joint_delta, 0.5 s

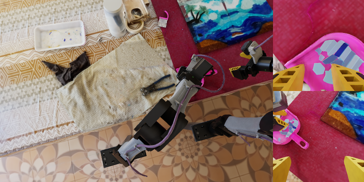R joints -47 88 66 -63 -37 -81, 263 -367 138, 49 36 -80, 58 -82 -1, 84. L joints -57 122 83 -21 -9 -14, 296 -182 22, 39 -33 -86, -65 -76 0, 39. Camera 129 131 802, 18 -5 -98, -26 -97 0

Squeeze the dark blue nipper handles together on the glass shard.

R500500500500500500501 L498412561348499500501
